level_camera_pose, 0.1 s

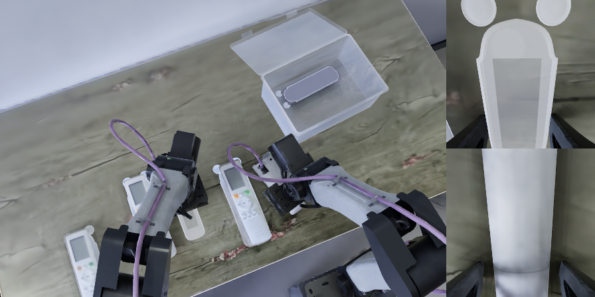R 146 1033 237, -10 99 12, 80 0 61, 60. L -89 1031 208, 0 100 -3, 93 1 37, 46. Camera 1047, 0 95 32, 100 0 0
R536758309490599512580500561060 L478758302500600497593501537046

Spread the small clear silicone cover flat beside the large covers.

L477757304499600499593501538042
